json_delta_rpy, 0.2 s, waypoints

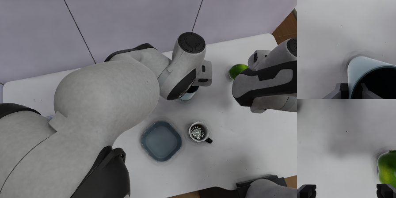R 378 -376 101, -1 0 -100, 95 -30 -1, 76. L 450 -135 93, -1 -3 -100, -26 -97 3, 6. Camera 187 39 835, 30 -6 -95, -21 -98 0

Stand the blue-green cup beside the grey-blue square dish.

{"right": {"position": {"x": -0.1, "y": 0.0, "z": 0.0}, "rotation": {"roll": 0.0, "pitch": 0.0, "yaw": -0.1}, "grip": 1.00}, "left": {"position": {"x": 0.8, "y": 0.5, "z": 12.2}, "rotation": {"roll": 0.2, "pitch": 0.0, "yaw": -0.2}, "grip": 0.00}}
